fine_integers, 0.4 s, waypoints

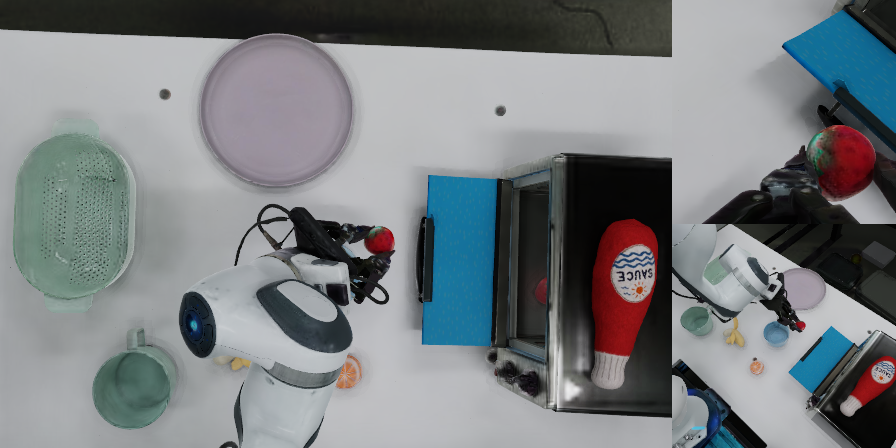R 515 -76 121, 23 -59 -77, -73 -63 26, 37. Camera 497 30 1063, 5 -4 -100, 2 -100 4
51482,-7570,12094,23827,-9691,6345,3711

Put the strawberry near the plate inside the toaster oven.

52563,-19047,12276,20000,-14056,7385,0
